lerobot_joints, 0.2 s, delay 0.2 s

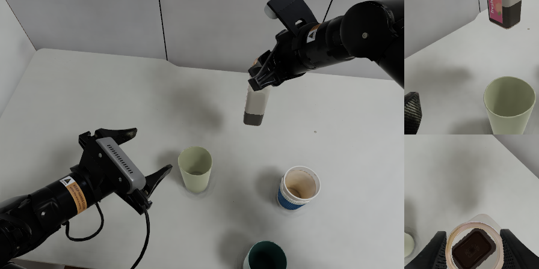R joints 31 100 -94 11 52 -23, 390 -30 295, 41 45 -79, 75 -67 1, 35. L joints -13 52 -10 58 -28 -41, 234 157 225, 73 -57 -37, -64 -76 -10, 86. Camera -9 36 717, 50 5 -86, 11 -99 0
{"right_j1.pos": 31.1, "right_j2.pos": 100.3, "right_j3.pos": -93.6, "right_j4.pos": 11.3, "right_j5.pos": 51.6, "right_j6.pos": -23.4, "right_grip.pos": 35, "left_j1.pos": -12.7, "left_j2.pos": 52.5, "left_j3.pos": -9.6, "left_j4.pos": 58.4, "left_j5.pos": -28.4, "left_j6.pos": -40.6, "left_grip.pos": 86}

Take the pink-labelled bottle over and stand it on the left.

{"right_j1.pos": 38.5, "right_j2.pos": 91.1, "right_j3.pos": -82.9, "right_j4.pos": 21.8, "right_j5.pos": 54.2, "right_j6.pos": -40.2, "right_grip.pos": 28, "left_j1.pos": -0.3, "left_j2.pos": 69.1, "left_j3.pos": -18.3, "left_j4.pos": 84.1, "left_j5.pos": -56.3, "left_j6.pos": -46.7, "left_grip.pos": 86}
